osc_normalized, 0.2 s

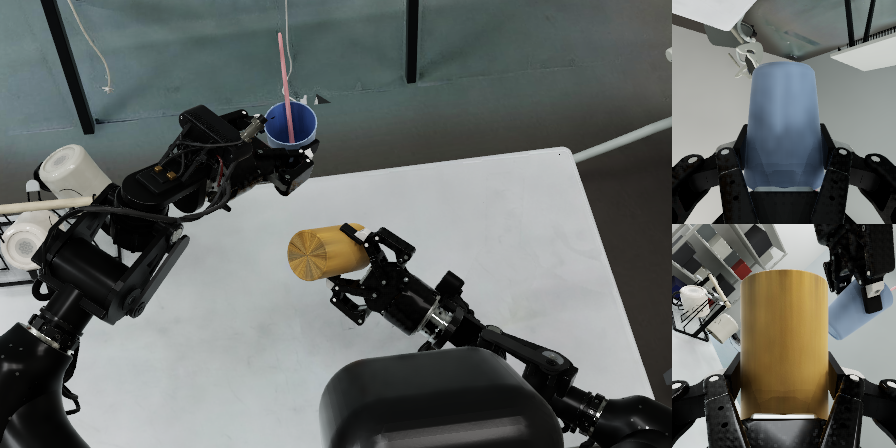R 431 -3 218, 68 71 18, 39 -55 74, 71. L 543 31 348, 59 -69 -43, 76 65 0, 65. Camera -55 60 1231, 46 -6 -89, -14 -99 0

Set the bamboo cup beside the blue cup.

[-0.082, -0.013, -0.047, -0.341, -0.223, -0.017, -0.16, 0.035, -0.009, -0.227, -0.004, -0.005, 0.016, -0.05]
